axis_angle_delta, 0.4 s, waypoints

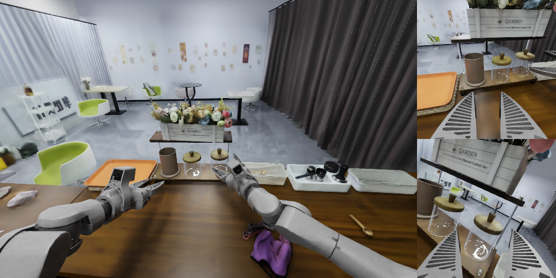R 704 -43 146, 94 31 -15, 35 -85 39, 110. L 558 240 161, 87 -23 -44, -26 -97 0, 52. Base. Camera 54 22 609, 89 1 -46, 0 -100 -2

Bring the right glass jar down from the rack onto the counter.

right position: 0.9 0.7 -0.9; rotation: 0.88 -0.05 -0.47 22.2; gripper: 11.1
left position: 0.0 0.0 0.0; rotation: 0.79 0.07 0.61 0.1; gripper: 5.2
base: 0.0 0.0 0.0
